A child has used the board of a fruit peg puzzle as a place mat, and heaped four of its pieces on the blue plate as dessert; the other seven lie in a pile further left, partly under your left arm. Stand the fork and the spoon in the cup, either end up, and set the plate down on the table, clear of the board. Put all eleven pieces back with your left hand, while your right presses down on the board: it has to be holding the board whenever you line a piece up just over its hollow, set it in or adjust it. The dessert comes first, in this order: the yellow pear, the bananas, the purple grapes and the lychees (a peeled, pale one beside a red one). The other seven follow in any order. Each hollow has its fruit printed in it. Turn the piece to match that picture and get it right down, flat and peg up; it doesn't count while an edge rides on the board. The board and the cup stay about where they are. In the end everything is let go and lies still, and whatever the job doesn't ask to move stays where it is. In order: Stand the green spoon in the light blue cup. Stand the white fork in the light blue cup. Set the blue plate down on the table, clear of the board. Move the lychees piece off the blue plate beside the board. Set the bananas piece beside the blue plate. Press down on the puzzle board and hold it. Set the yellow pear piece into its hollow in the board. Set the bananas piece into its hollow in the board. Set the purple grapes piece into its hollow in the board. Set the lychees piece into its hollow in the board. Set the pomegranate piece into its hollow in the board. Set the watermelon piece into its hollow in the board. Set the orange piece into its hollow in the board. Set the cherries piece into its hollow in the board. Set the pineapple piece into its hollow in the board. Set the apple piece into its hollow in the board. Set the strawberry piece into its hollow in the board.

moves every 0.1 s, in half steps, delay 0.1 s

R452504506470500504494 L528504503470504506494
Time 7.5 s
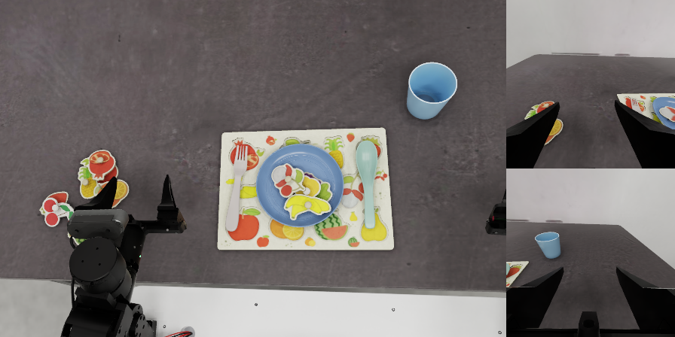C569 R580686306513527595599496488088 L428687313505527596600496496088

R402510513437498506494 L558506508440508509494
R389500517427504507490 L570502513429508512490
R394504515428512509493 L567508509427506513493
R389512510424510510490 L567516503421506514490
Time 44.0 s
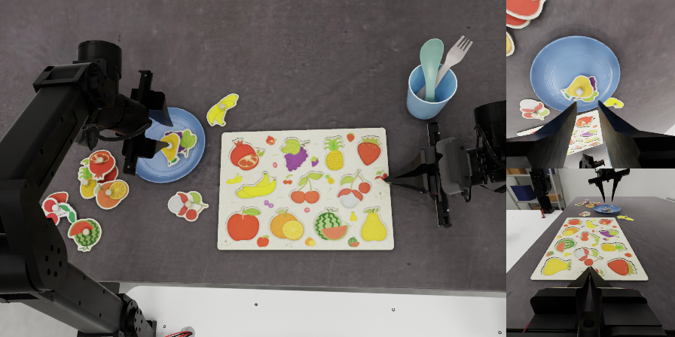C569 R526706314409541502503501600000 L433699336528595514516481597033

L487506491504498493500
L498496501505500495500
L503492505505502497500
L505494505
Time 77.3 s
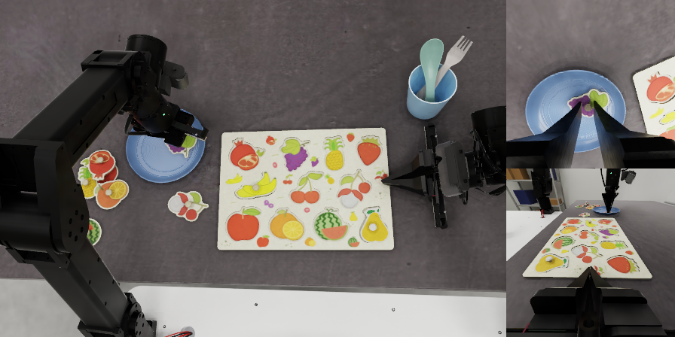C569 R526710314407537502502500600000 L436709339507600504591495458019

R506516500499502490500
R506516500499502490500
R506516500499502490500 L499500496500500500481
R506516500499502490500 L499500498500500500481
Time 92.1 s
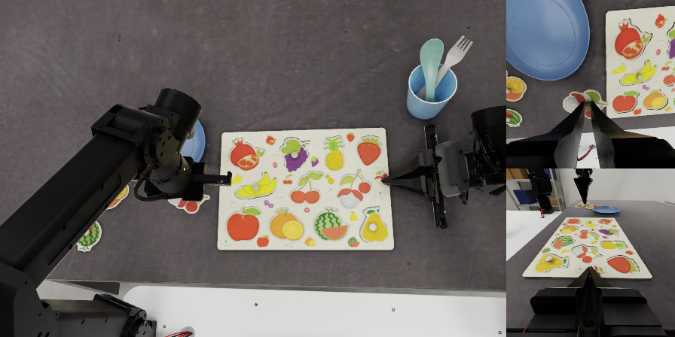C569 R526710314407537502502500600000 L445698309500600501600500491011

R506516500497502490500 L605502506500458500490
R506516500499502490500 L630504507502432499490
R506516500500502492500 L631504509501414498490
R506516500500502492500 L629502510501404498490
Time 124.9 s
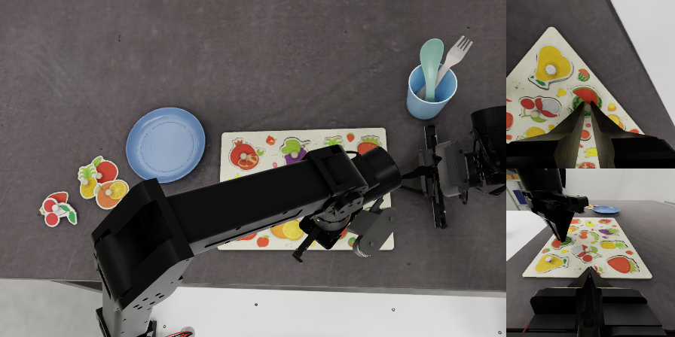C569 R526710314407537502503500600000 L502709296500600501435501424011

R506516500499502490500 L499500502
R506516500499502490500 L499502502
R506516500497502490500 L499506502
R506516500497502490500 L499504502
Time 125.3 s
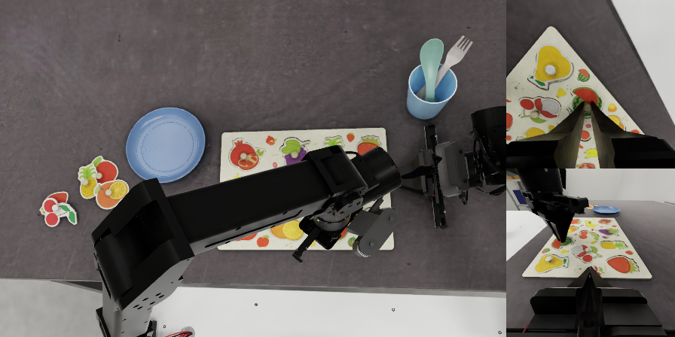C569 R526710314407537502503500600000 L502709296500600501435501424011

R506516498499502490500 L499504502
R506516498500502492500 L499504502
R506516500500502492500 L499504502
R506516500497502490500 L499504502
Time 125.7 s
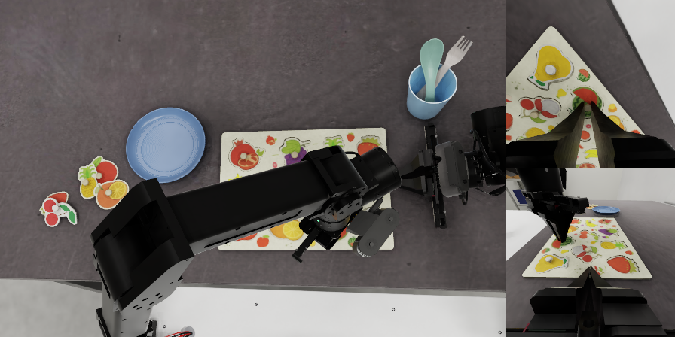C569 R526710314407537502503500600000 L502709296501600501435501424011

R506516500497502490500 L499504502
R506516500497502490500 L499504502
R506516500498502492500 L499504502
R506516498498502492500 L499504502
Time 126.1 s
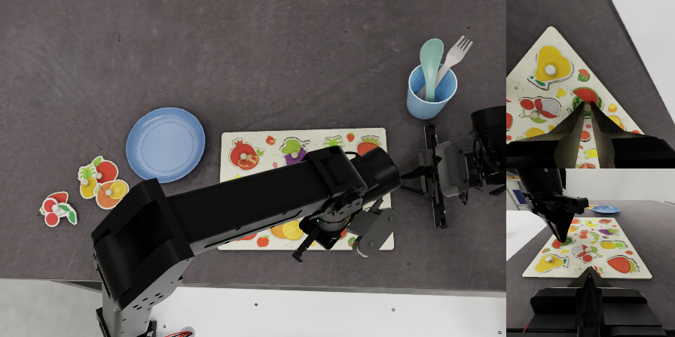C569 R526710314407537502503500600000 L502709296501600501435501424011

R506516500500502492500 L499504502
R506516500500502492500 L499504502
R506516500499502490500 L499504502
R506516500497502490500 L499504502
R506516500497502490500 L499502502500498500514
R506516498497502490500 L499502502500498500505
R506516498500502492500 L498500501500498500507
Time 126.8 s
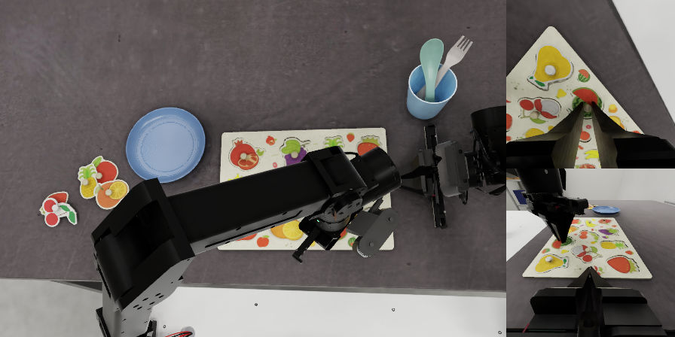C569 R526710314407537502503500600000 L503710296501600501435501424015

R506516500500502492500 L496496501
R506516500497502490500 L496488501500500500505
R506516500497502490500 L496482501
R506516500497502490500 L484454502499494502500
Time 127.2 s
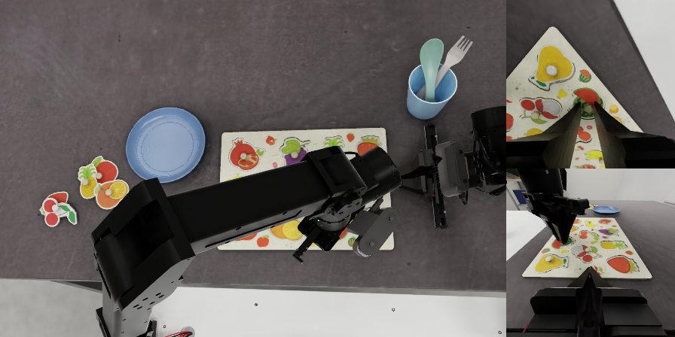C569 R526710314407537502503500600000 L503710296501600501435502424021

R506516500499502490500 L474426505501490502500
R506516500499502490500 L439422512502470499500
R506516500500502492500 L405436517502450501500
R506516500499502490500 L382464523502432506506
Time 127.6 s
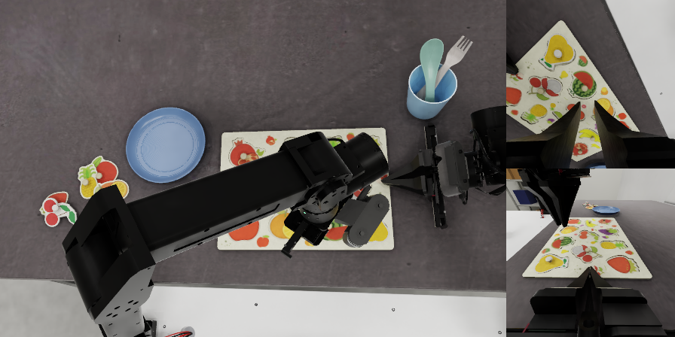C569 R526710314407537502503500600000 L495699297502600501444502417022

R506516500499502490500 L376482524503426505506
R506516500499502490500 L372490525505422505507
R506516498499502490500 L377490526507420502500
R506516500499502490500 L379490527507418502505
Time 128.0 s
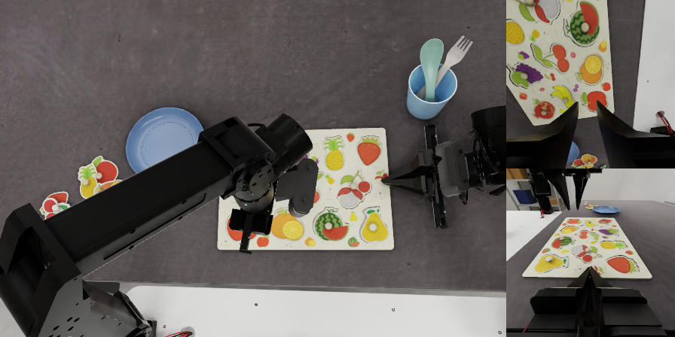C569 R526710314407537502503500600000 L475697301498600501481501402029

R506516500498502492500 L379490527507418504500
R506516498498502492500 L377490528509414504500
R506516500498502492500 L377490526511410503500
R506516500497502490500 L377490526511406501500
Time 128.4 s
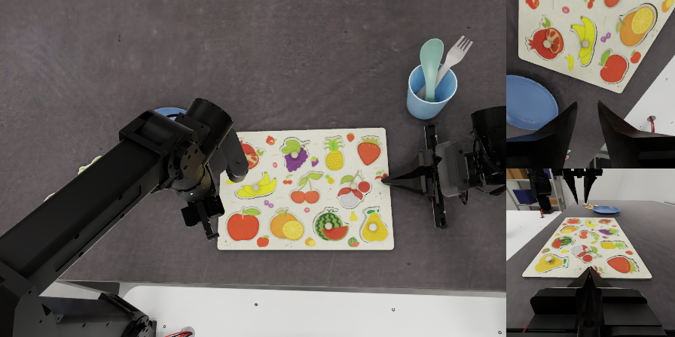C569 R526710314407537502503500600000 L448697306496600503542504409033

R506516500497502490500 L377490526511406501500
R506516498499502490500 L379494526511408503500
R506516500500502492500 L380496523509410504500
R506516500499502490500 L392506522509420504500
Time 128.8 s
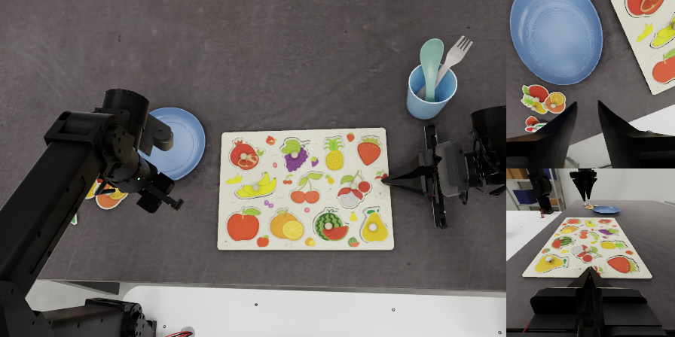C569 R526710314407537502503500600000 L425697311494600504586507450033

R506516500497502490500 L402516521509432504500
R506516500497502490500 L422524518509450504500
R506516498498502492500 L438528514507462504500
R506516500500502492500 L464512512505478503500
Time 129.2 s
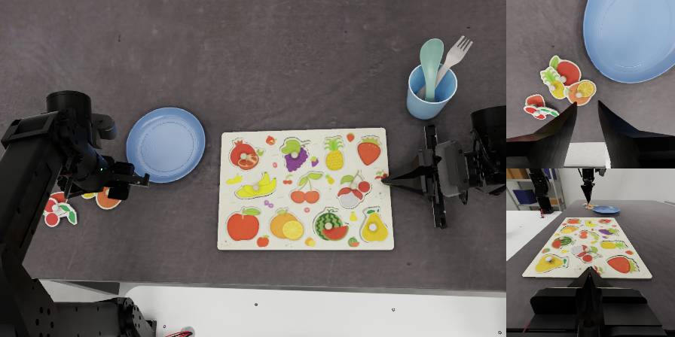C569 R526710314407537502503500600000 L409702314492600504599508488033

R506516500500502492500 L483498506505490503500
R506516500498502492500 L493490504505496503500
R506516500497502490500 L495490503
R506516500499502490500 L494490502
